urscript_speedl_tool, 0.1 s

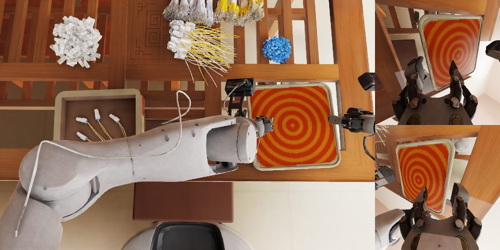R 403 826 196, -46 82 34, 89 43 16, 60. L 186 828 189, 43 82 37, 90 -43 -8, 59. Camera 878, 0 98 21, 100 0 0

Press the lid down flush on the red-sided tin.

speedl(in_tool([-0.015, 0.005, 0.064, 0.01, 0.03, 0.01]), a=5) # right
rq_move(128) # right
speedl(in_tool([-0.029, -0.010, 0.049, 0.00, 0.00, 0.00]), a=5) # left
rq_move(127) # left
